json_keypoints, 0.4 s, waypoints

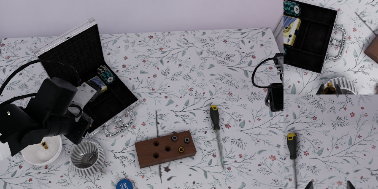R 344 -379 175, 33 0 -94, 1 -100 0, 44. L 313 137 160, 40 -35 -85, -63 -77 2, 14. Camera 17 -18 811, 50 1 -87, -3 -100 -2
{"right": {"points": [304.3, -378.9, 288.4, 343.6, -346.4, 175.2, 344.4, -410.6, 175.3]}, "left": {"points": [264.7, 178.4, 261.9, 302.2, 123.3, 160.7, 324.0, 149.9, 160.1]}}

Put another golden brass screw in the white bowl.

{"right": {"points": [304.1, -378.9, 288.4, 343.4, -346.3, 175.1, 344.2, -410.9, 175.2]}, "left": {"points": [240.8, 310.7, 239.0, 285.3, 275.2, 132.1, 296.9, 306.3, 131.8]}}
